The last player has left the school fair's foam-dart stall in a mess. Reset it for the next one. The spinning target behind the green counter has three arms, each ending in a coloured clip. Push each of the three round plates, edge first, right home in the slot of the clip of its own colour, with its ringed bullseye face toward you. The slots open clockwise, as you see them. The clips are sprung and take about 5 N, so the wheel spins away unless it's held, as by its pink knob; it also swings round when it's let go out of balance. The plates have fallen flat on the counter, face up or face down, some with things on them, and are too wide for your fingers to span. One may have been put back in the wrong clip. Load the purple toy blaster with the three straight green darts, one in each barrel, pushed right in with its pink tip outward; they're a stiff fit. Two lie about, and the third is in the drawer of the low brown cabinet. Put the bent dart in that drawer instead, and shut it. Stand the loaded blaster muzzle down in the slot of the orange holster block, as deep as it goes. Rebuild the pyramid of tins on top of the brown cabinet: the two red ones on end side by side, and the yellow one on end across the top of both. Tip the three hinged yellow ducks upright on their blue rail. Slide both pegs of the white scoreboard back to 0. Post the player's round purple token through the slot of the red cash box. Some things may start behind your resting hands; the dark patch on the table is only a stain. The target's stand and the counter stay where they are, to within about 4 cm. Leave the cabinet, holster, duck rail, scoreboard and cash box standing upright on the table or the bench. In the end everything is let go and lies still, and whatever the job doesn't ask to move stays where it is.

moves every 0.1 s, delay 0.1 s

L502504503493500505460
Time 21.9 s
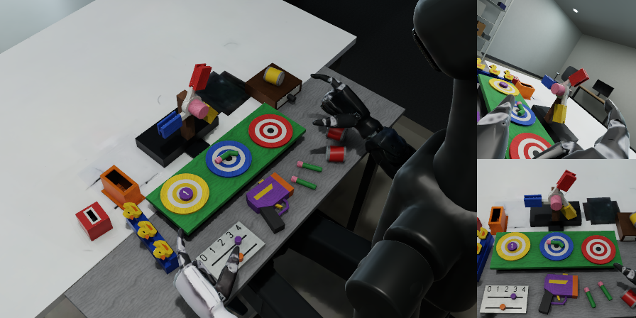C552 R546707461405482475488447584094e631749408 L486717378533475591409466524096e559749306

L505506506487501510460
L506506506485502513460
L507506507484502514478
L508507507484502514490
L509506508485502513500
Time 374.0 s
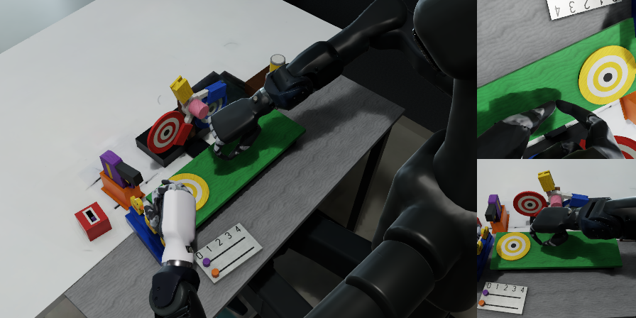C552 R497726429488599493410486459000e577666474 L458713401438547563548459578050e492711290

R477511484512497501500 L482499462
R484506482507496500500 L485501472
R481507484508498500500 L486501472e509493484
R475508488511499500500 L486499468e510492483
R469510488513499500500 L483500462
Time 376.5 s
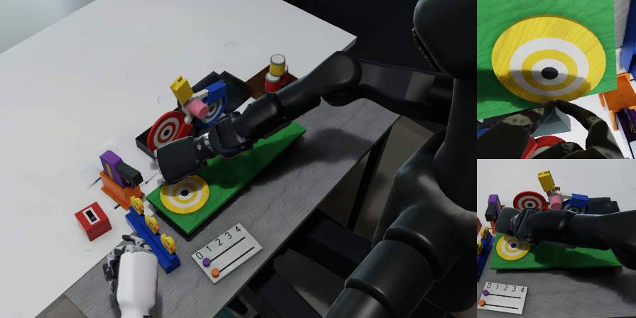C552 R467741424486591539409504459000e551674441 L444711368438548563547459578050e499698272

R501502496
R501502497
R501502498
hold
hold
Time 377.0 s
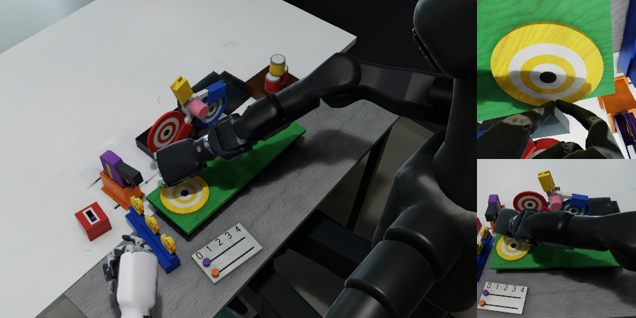C552 R467741423486591539409504458000e551675441 L444711368438548563547459578050e499698272

hold
R500505500
R501509500
R501510499
R501507498
R500506498
R500507499
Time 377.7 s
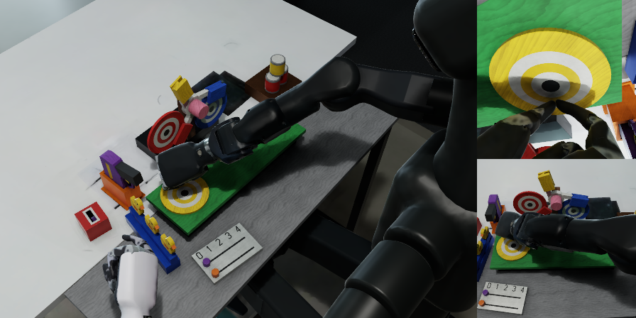C552 R468744424488591539409506458000e551677440 L444711368438548563547459578050e499698272

R500508499
R501511499
R502510498
R504509497
R505509497
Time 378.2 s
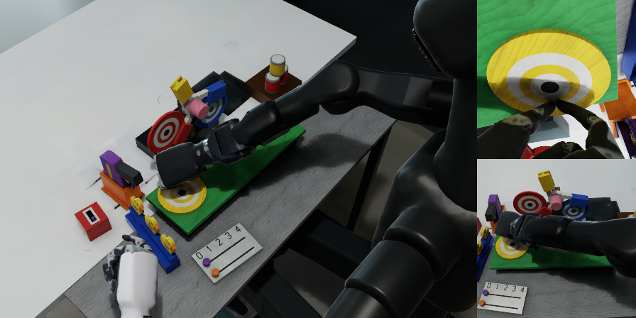C552 R466745424485591539409503458000e550678439 L444711368438548563548459578050e499698272

R505509498
R505509498
R505509498
R505509498
R505509498
R505509498
R505509498
R505509498
R505509498
R505509498
R505509498
R508509494
R512509491
R515509488
R517509487499499497500
R518509485499498497500
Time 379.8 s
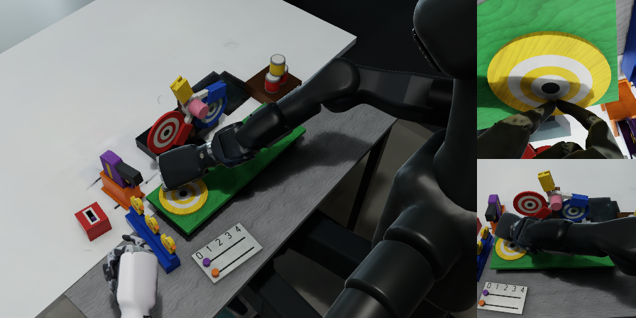C552 R467745423484590540409502459000e551678440 L444711368438548563548459578050e499698272

R518509485498498496500
R518509485498498496500
R518509485499499496500e504508506
R518509484499499496500e505509506
R517510486498499497500
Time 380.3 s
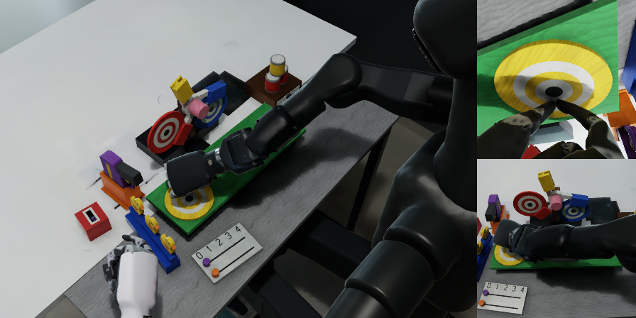C552 R472745418484590540409503459000e552677443 L444711368438548563548459578050e499698272

R517510488498499497500
R517509487498499497500
R514509490499499497500
R514509490499499497500e505513504
R514509490499499497500e506517504
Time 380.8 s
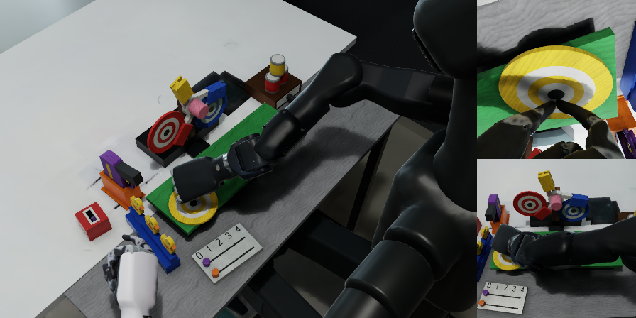C552 R476745414484590540409502458000e553679445 L444711368438548563548459578050e499698272

R514511491498500497500
R513510493498501497500
R513510493498500497500
R513511492498500497500
R512510494499500497500e507519502
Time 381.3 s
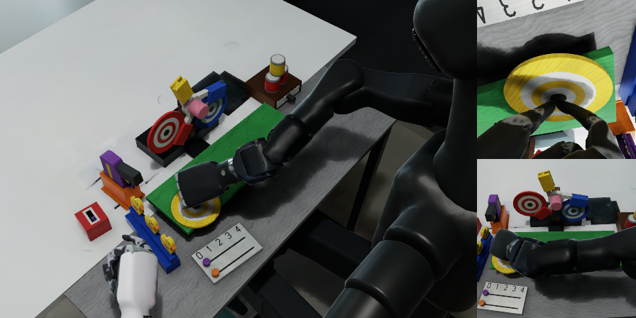C552 R479745411484590540409502458000e556685446 L444711368438548563548459578050e499698272

R510511495499500497500
R509511496498500497500
R508510496499499496500
R508510496499499496500
R508510496499499496500
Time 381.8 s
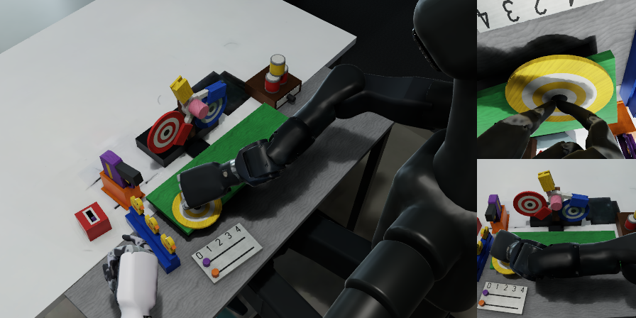C552 R479745411484590540409502459000e557689447 L444711368438548563548459578050e499698272

R508510496499499496500
R508510496499499496500
R508510496499499497500
R508510496499499497500
R508510496499499496500
R508510496499499496500
R508510496499499496500
R508510496499499497500
R511510495499500497500
R513509494499500497500
R515510493499499496500
R515510493499499496500
R512510495499500496500e506515501
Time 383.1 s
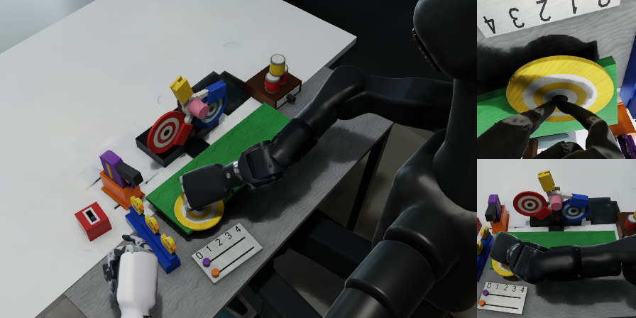C552 R481745410484590540409502458000e558690447 L444711368438548563548459578050e499698272

R510511496499500496500e505513500
R508511497499500497500
R508510497499499497500
R508510497499499497500
R507510497499499497500
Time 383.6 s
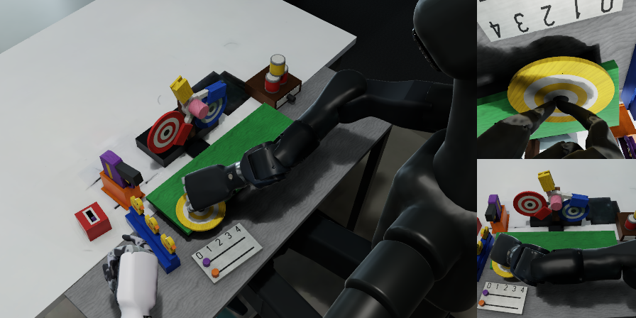C552 R482745409484590539409502458000e559693447 L444711368438548563548459578050e499698272

R507510497499500497500
R508510497499499496500
R508510497499499496500
R507510497499499497500
R508510497499500497500
R507509497499500497500
R507509498500500497500
R507509497500499496500
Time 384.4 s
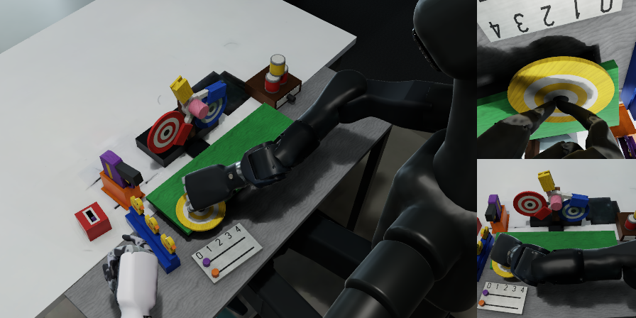C552 R482745409484591539409501459000e559693448 L444711368438548563548459578050e499698272

R506506498500499496500
R505504498500499497500
R505501498499500497500e503509499
R504499499499500497500e504512498
R501498499
R499495500
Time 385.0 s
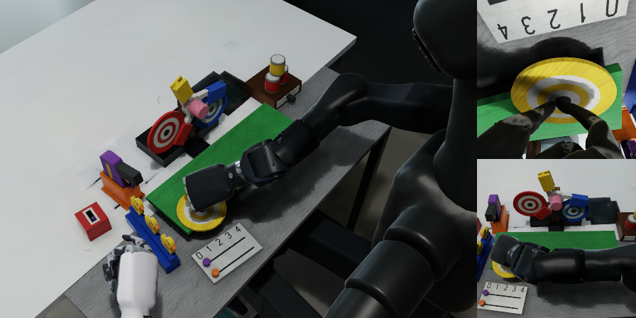C552 R483745409487591539409505458000e560695448 L444711368438548563548459578050e499698272

R502479500496498501500
R505463501492496501500e511503514
R509458506487494503500e520508522
R514468511484494503500
R521479512483494500500
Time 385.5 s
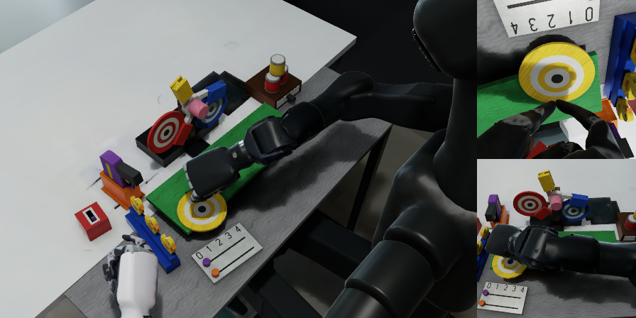C552 R485731406483595526413497452000e563696451 L444711368438548563548459578050e499698272

R517472515482495502500
R516470515482494503535
R516471514483494503535
R516474514483495502522
R515473512482496502505
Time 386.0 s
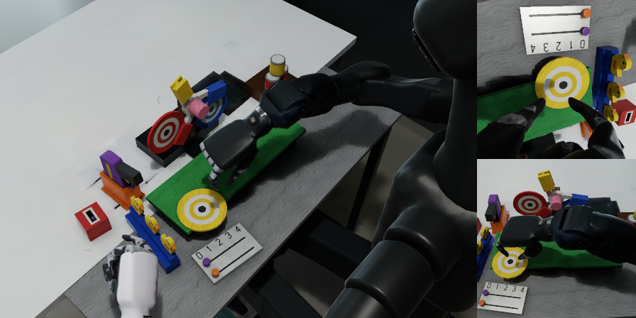C552 R496718408482598489421479442027e574698463 L444711368438548563548459578051e499698272

R514476512481496502500
R513478511481496502500
R511481511481498500500
R510481510481498500500
R510483508481498500500
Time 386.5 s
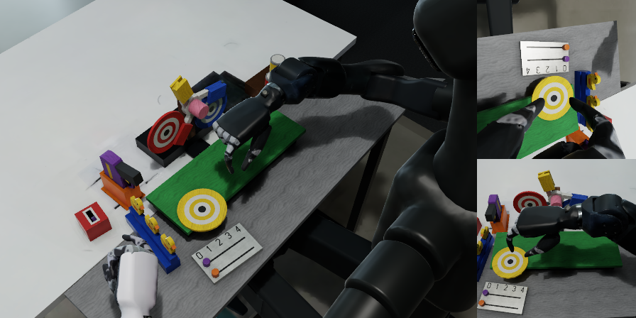C552 R504706409483588456428458445028e582701467 L444711368438548563548459578051e499698272

R509484507480499499500
R508487506480499499500
R507488506480499499500
R506491506479500498500
R506491505479501498500
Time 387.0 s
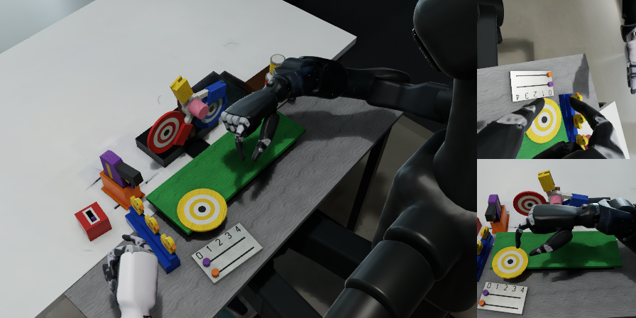C552 R509698411488569428430443458028e587707467 L444711368438548563548459578051e499698272

R506493503479501497500
R506493502479500496500
R504494502479501496500e506528479
R504495502479502496500e506531475
R505499497478501494500
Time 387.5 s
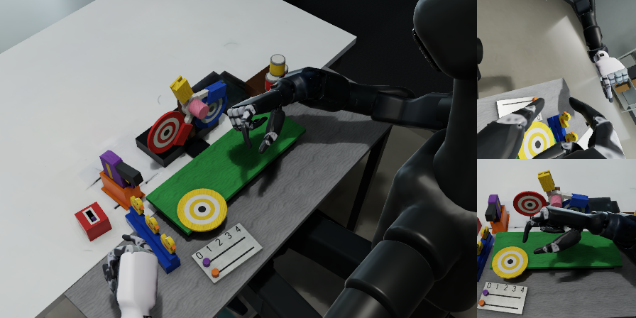C552 R512693414489544411427435477028e590716463 L444711368438548563548459578051e499698272

R506502495479500493500
R505499498479502493500
R503498500480503493500e510527472
R503499501480503492500e510527469
R504501497479502491500
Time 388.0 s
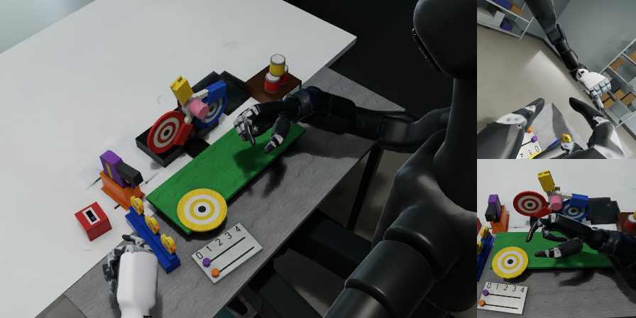C552 R514691415490512401420439501028e595727453 L444711368438548563548459578051e499698272

R504503495480502491500
R503502499480504491500
R503503501481504490500
R503503501481504489500
R502504502482504489500
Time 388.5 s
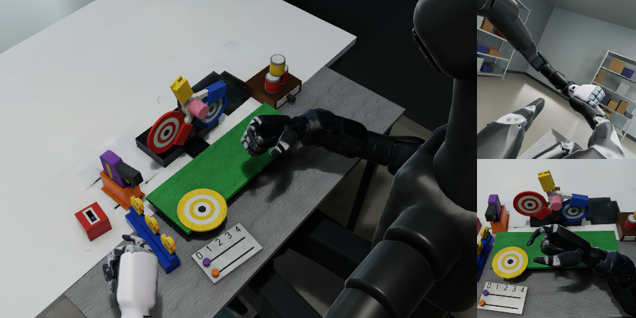C552 R515691414486482403413456520028e601737441 L444711368438548563548459578051e499698272

R502505501482504489500
R501506501482505488500
R501506500483505487500
R501507500484504487500
R501507501484504487500
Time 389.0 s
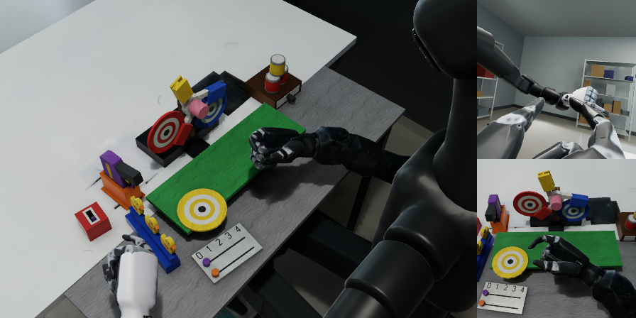C552 R515694414473457414408486536028e608743430 L444711368438548563548459578051e499698272

R500508501484504486500e515504495
R500508500485504486500e514503500
R500511502488504485500
R500512506488505485500
R499513501488503484500e509498512
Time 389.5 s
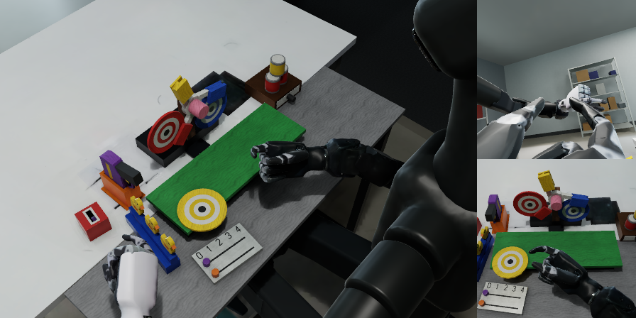C552 R514698415455445430411519542028e613746426 L444711368438548563548459578051e499698272

R498514499489502484500e506496518
R496516506492503484500
R495514507492503485500
R494516502491501484500e495496512
R493517500491500483500e492495513
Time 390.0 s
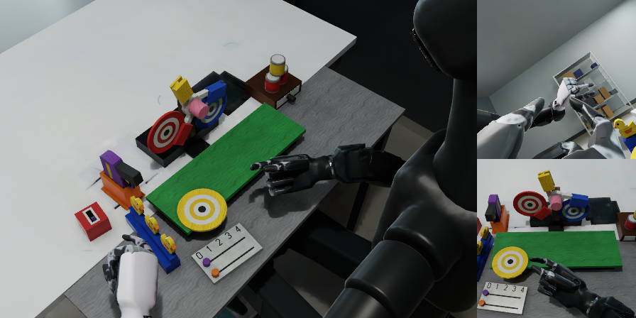C552 R512707415438446443422549537028e615746428 L444711368438548563548459578051e499698272

R492517503492501484500
R491516505493502484500
R490518501492500484500e486492516
R489518498491499484500e484490521
R488520504494500483500
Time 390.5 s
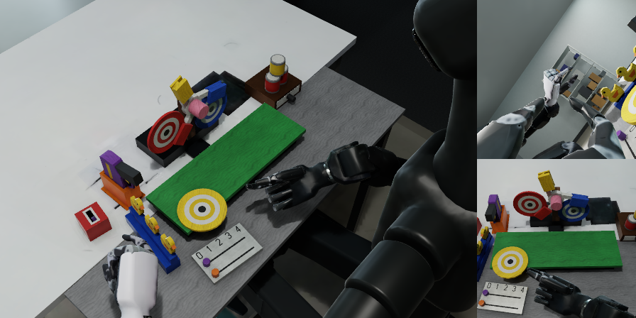C552 R508720413423458452443579522028e611744431 L444711368438548563548459578051e499698272

R487520509495501483500
R487521504493499484500e480486521
R486521501492499484500e479480532
R487520505495499484500
R487515513498500487500
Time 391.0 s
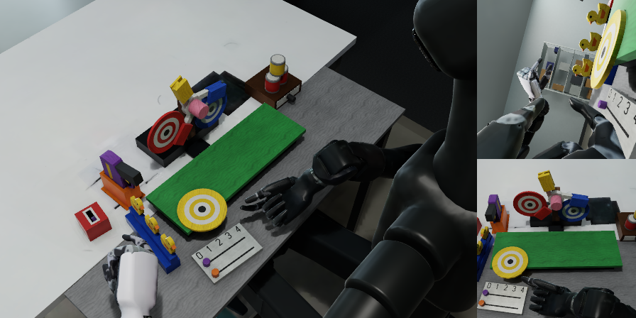C552 R503734411414476456471596506028e603739439 L444711368438548563548459578051e499698272

R488510512499500490500
R492504508501500495500e487482523
R493502508501500496500
R493502509500500496500
R493504507499500496500
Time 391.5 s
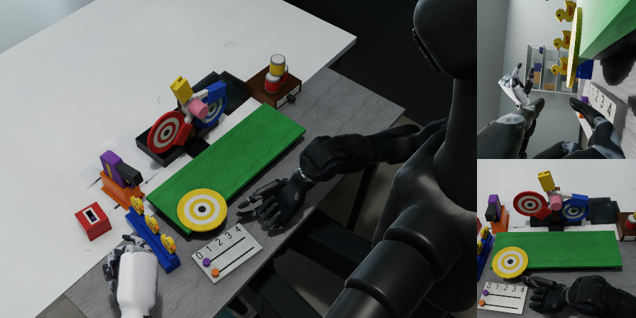C552 R500741412411488456486599501028e597732448 L444711368438548563548459578051e499698272

R494503504499500496500e489482518
R495504504499500496500e488479521
R493499509501500497500
R491497514501501498500
R495499507e491483514
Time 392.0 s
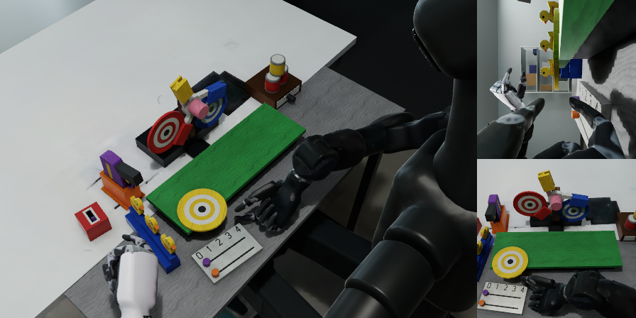C552 R499745412410493456494600497028e594727453 L444711368438548563548459578051e499698272

R497498504e493486513
R496494508
R495492509
R497495505
R498496505
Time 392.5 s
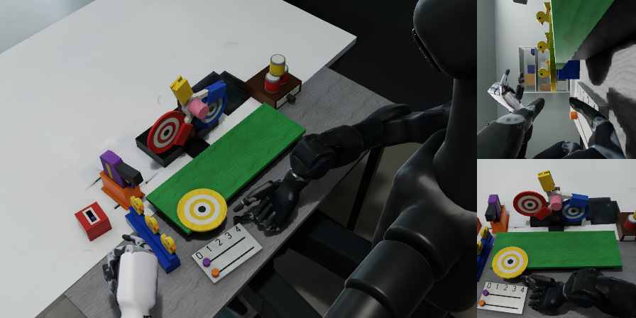C552 R498745412411494456495600497028e592724455 L444711368438548563548459578051e499698272

R498497504
R499499502
hold
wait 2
R492499500
R485499500
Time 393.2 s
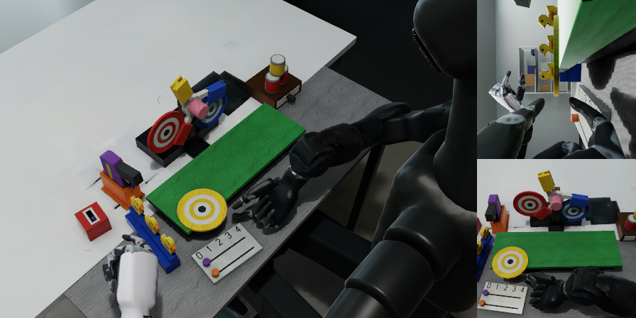C552 R498744413410494456495600497028e592723456 L444711368438548563548459578051e499698272

R482497498e481484503
R483496493e480482504
R483494497
R483493500
R490496496500500500468
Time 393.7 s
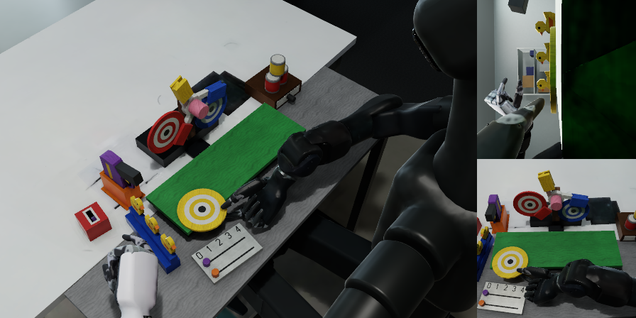C552 R491745414410495457496600498028e585718457 L444711368438548563548459578051e499698272

R496498495499499500468e493494500
R499498495499499500491e496495502
R499498499
R499498500
hold
